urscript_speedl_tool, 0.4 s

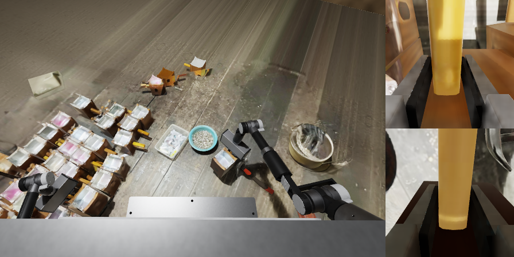R 214 978 384, 0 100 -1, 67 0 -74, 18. L -593 961 145, 0 100 -1, 47 1 88, 19. Base. Camera 1148, 0 87 49, 100 0 0

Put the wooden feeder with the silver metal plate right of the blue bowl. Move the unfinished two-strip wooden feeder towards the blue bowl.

speedl(in_tool([0.053, 0.000, -0.017, 0.00, 0.00, 0.34]), a=5) # right
rq_move(255) # right
speedl(in_tool([-0.001, 0.000, -0.027, 0.00, 0.00, 0.00]), a=5) # left
rq_move(255) # left
set_base([0.000, 0.000, 0.000])
